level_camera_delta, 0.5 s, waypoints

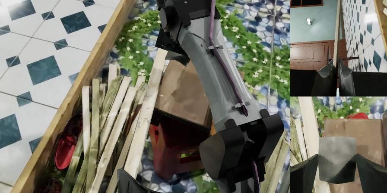R 97 511 464, 26 77 58, 92 -1 -39, 65. L -46 562 141, -12 8 99, -5 99 -9, 6. Camera 602, 0 85 52, 100 0 0

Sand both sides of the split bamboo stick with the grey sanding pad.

R500500502500496500486 L502486500504501498494
